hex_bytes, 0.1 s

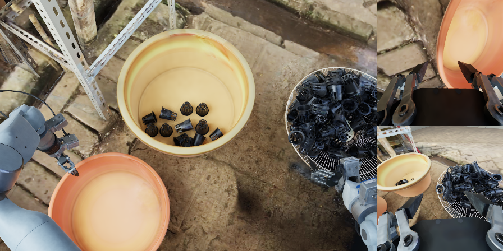R 408 1063 279, -17 59 79, 98 -1 22, 101. L -415 1284 287, 20 95 -26, 62 -32 -72, 75. Camera 1452, 0 94 33, 100 0 0

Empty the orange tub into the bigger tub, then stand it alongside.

80080080080080080000081080F7447F6815806001
